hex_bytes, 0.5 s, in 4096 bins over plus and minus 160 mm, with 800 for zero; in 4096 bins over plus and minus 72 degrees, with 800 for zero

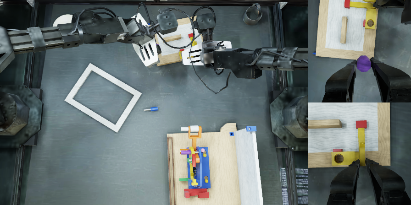R 145 819 342, -11 87 48, 98 1 21, 8. L 6 767 334, 44 88 16, 35 0 -94, 22. Camera 857, 0 98 20, 100 0 0

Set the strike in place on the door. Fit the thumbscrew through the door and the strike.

8017F07F48048007FDA31800800800800800800BD7
